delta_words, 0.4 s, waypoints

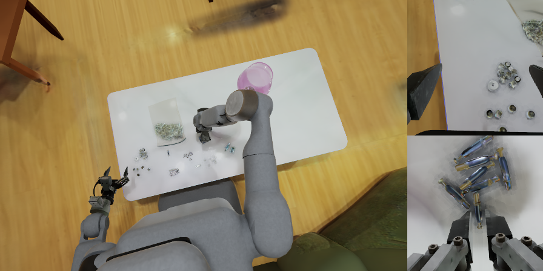R -1 1221 213, 0 100 0, -99 0 -11, 16. L -443 1050 -3, 2 59 81, 100 -2 0, 88. Camera 1232, 0 99 15, 100 0 0

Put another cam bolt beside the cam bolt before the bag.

R right 0 tipaway 0 close 16
